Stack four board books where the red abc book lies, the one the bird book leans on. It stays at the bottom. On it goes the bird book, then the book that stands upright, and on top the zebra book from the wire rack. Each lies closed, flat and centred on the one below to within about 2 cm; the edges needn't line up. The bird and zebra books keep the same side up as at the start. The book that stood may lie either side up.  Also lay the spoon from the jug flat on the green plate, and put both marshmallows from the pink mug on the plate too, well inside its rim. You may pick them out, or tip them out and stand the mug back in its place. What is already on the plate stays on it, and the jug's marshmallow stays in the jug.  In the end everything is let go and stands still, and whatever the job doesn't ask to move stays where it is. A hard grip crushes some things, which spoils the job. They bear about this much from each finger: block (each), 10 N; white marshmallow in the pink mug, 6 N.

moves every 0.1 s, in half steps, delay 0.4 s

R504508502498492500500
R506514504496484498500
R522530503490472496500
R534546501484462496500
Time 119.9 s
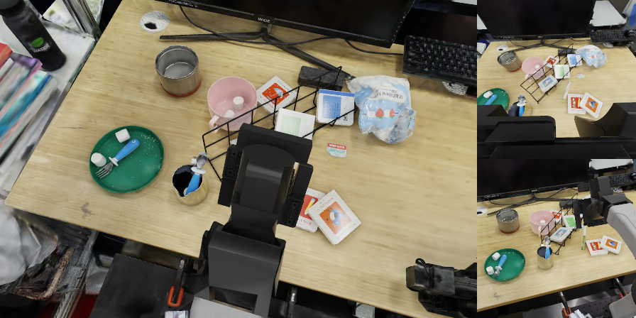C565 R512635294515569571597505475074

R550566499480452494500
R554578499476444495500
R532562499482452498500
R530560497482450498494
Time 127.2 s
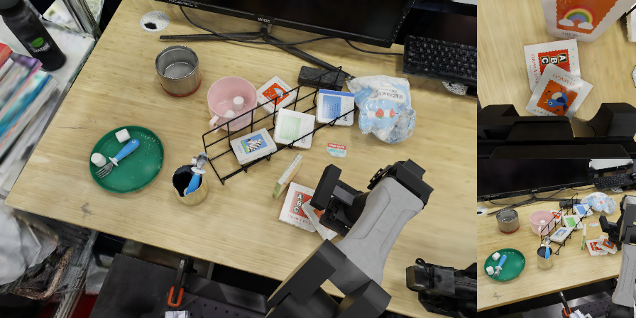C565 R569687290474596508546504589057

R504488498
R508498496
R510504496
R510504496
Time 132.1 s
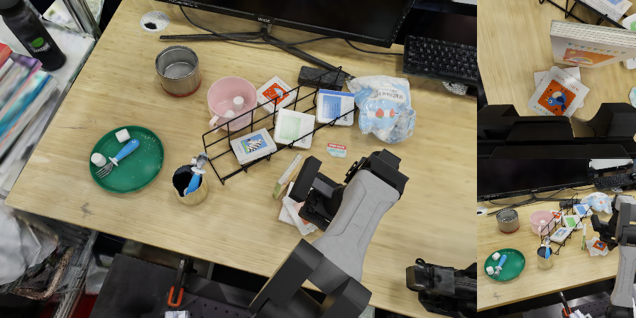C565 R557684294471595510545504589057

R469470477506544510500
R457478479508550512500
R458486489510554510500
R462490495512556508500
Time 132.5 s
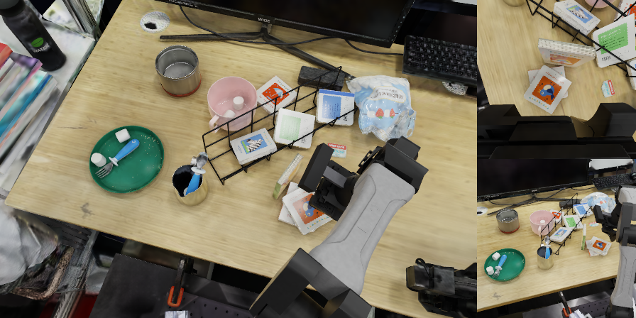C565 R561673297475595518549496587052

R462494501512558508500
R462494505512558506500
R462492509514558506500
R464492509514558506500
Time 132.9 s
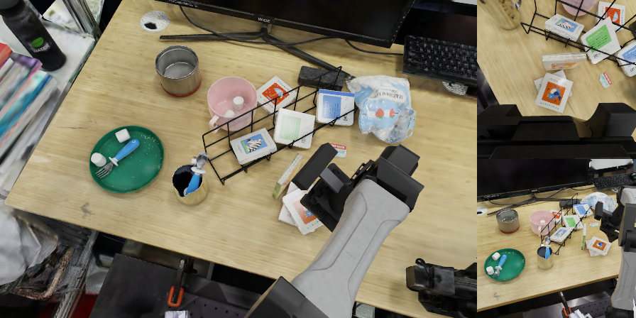C565 R554668292476593527568496573052

R468494509512558506500
R472494509512560506500
R478498509510560506500
R480498509508562504500
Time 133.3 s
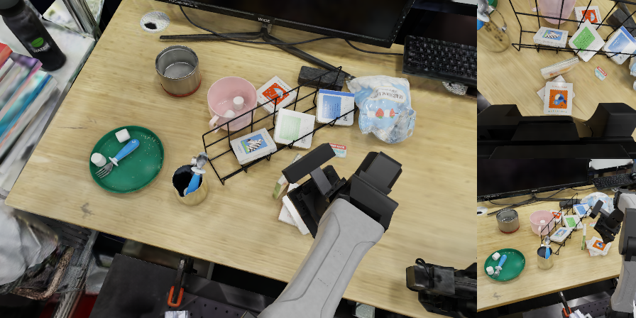C565 R546666290483590539585494552052

R482498512508562504500
R484498512506564504500
R486500514506564504500
R490500514506564504500
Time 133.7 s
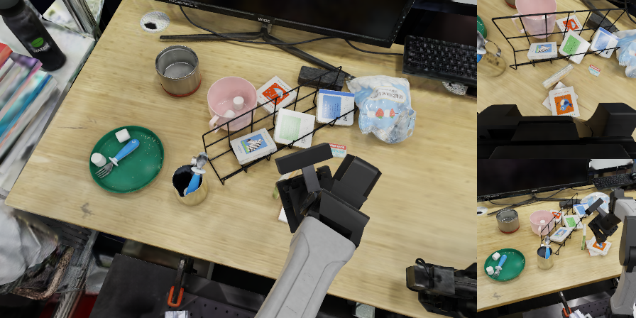C565 R538664292490586550596494529052

R490502516506566504500
R492502516506566502500
R494504516506566502500
R494506516504566502500
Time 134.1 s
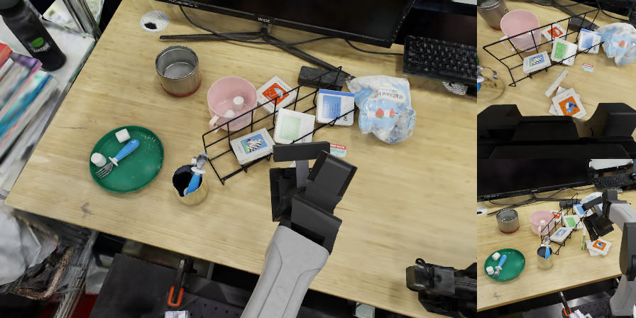C565 R531662295501583556600497503052

R496508514504566502500
R496508510502562502500
R502510506500550500500
R508508504500542500500
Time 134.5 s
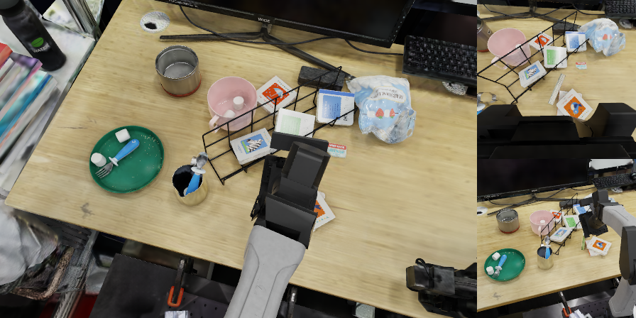C565 R526661300514580558597500477052

R510506506498536498500
R508506508498532498500
R506506508498524496500
R506506508496518496500
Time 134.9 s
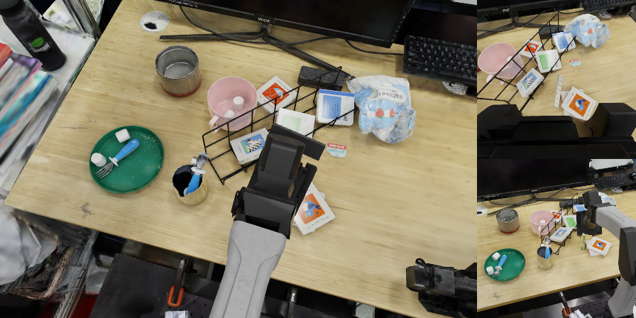C565 R521660302525579556589504455052

R508504508496514496500
R510504508496512496500
R510506506494510496500
R512510502492508496500
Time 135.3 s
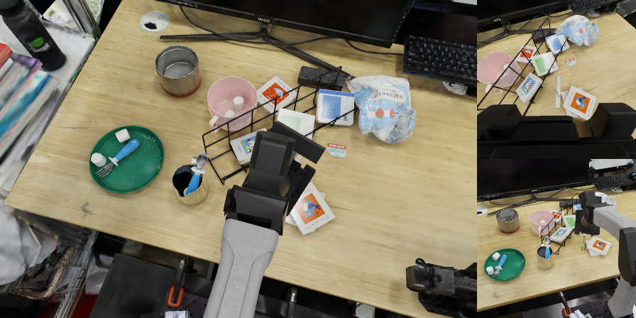C565 R520659304531577555583506445052

R512512502492506496500
R512514500490506496500
R512514500490506496500
R510514500490504496500
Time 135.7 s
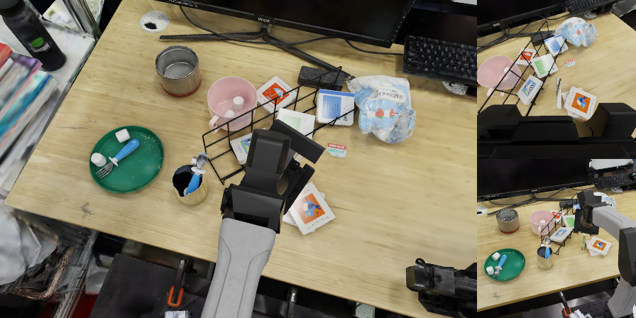C565 R519658305532576556582507443052

R504516494492502498500
R500512490492502500500
R498508492
R498506492
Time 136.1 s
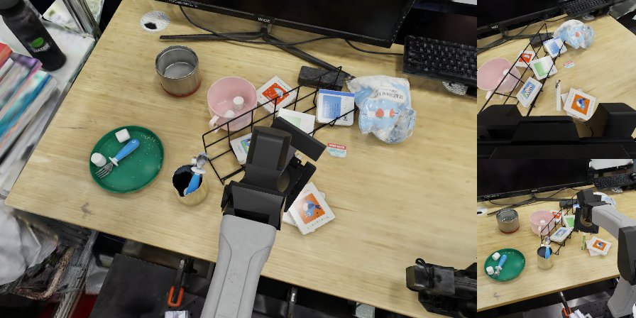C565 R521658306534576555581506441052

R498504496
hold
hold
hold
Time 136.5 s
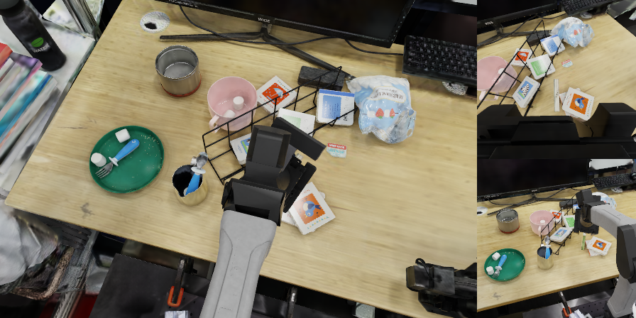C565 R521659305536577552580504440052

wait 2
R502506510502498500495
R506514516502498500495
R511528526502498500495
R519536536
R523536543506498498495
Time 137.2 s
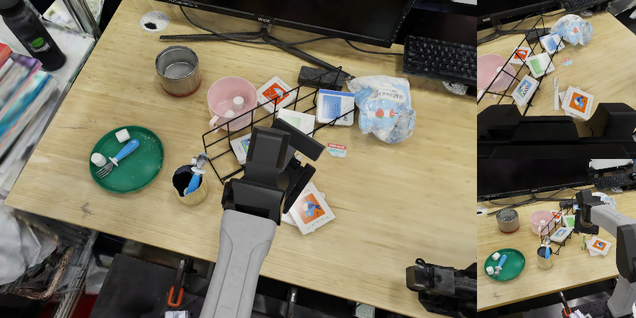C565 R521660305536578551580503440051

R523530545510496498495
R525520539512498498495
R525512533512498498495
R521506525510498498495
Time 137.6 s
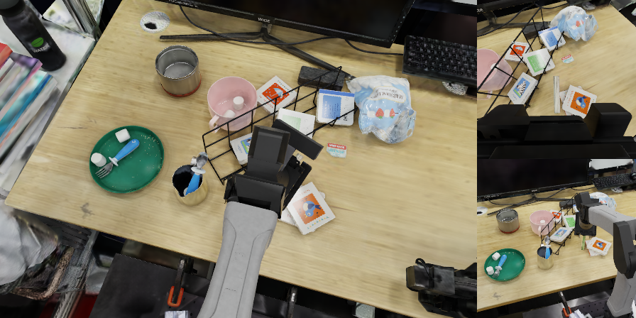C565 R521665306535580548580501440042

R518504518508496498495
R514500514508496500495
R512500514508496500495
R512500512506496500495
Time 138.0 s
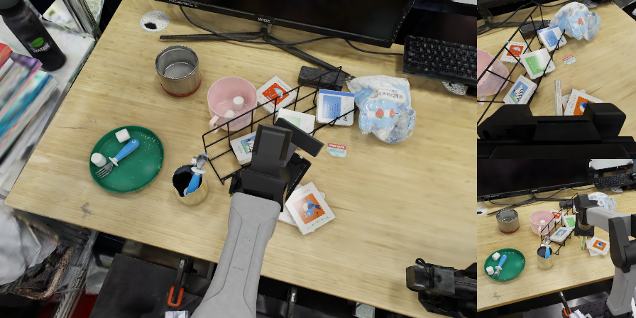C565 R523669310536580549579502439031

R510500512506496500495
R508502508504496500495
R504502506504498500495
R500504502502498500495
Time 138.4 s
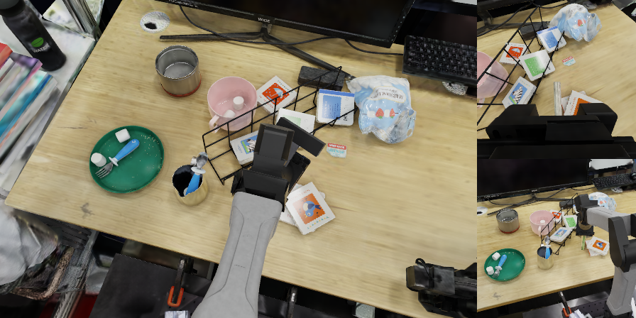C565 R524669310536579550579502439022

R498506500500500500495
R498506496498500500495
R498506496498500500495
R498498492498500500507
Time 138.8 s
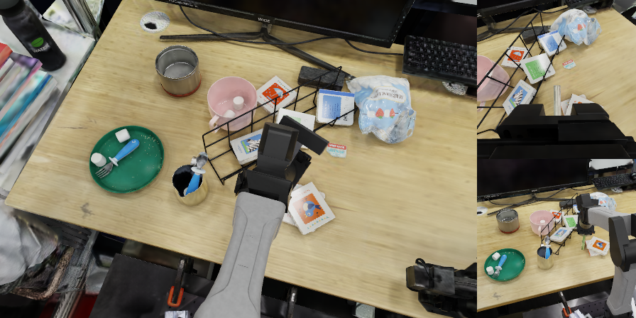C565 R526669312536577552580503440012

R496492488496500502500
R496474484
R497456480
R499430476
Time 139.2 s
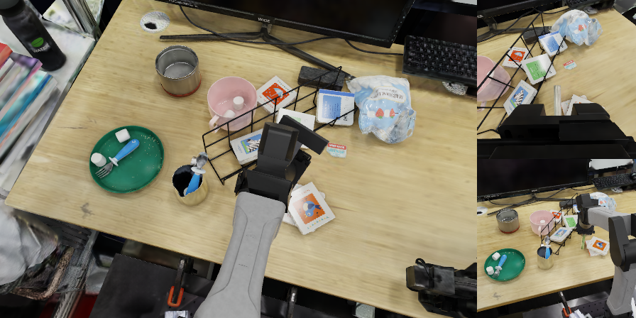C565 R526669312536577553580504441011

R503404476
R506398486
R506404490506500498500
R502430486
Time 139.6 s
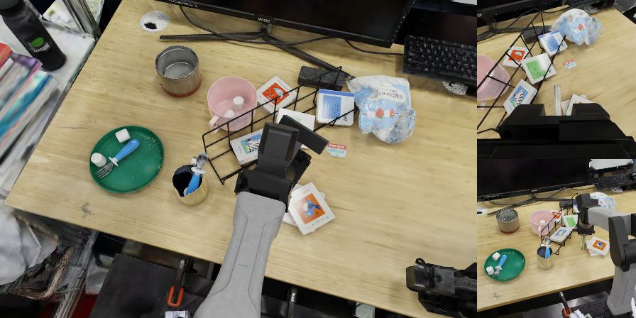C565 R525669312535578552580503441011

R496450482
R496458482
R496458486
R498456490
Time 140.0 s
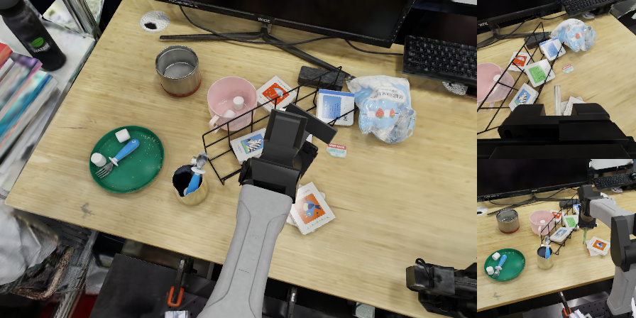C565 R527660312535578552580503441011

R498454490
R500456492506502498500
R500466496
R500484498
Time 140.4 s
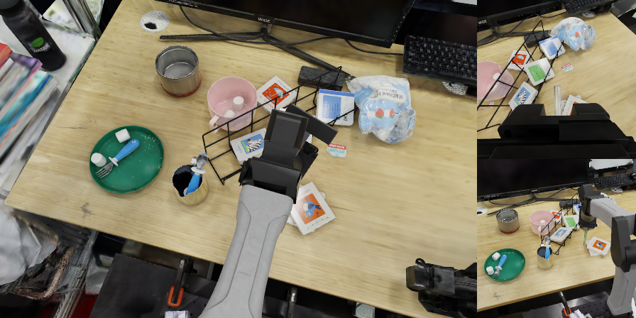C565 R527660311534579550581503441011

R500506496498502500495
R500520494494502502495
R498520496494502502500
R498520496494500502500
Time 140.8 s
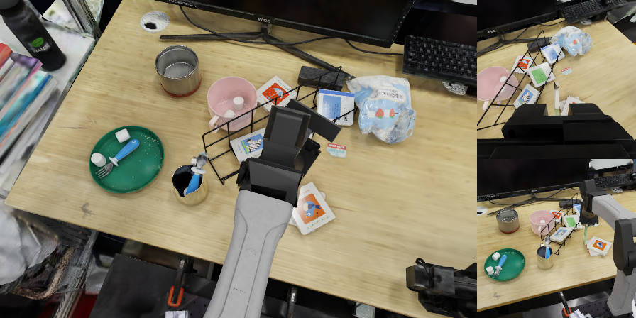C565 R526653311535576554581504441007

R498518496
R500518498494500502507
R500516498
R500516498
